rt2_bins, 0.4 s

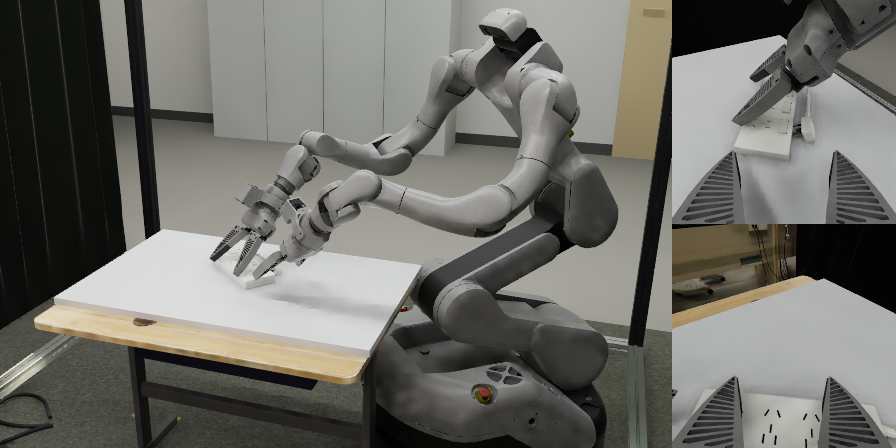R 694 -160 36, 69 21 -69, 29 -96 0, 109. L 583 -62 47, 25 -66 -71, -94 -35 0, 119. Camera 1063 1685 826, -32 -88 -34, -94 34 0

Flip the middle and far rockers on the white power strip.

0 118 129 135 128 128 139 21 128 128 128 128 128 128 2
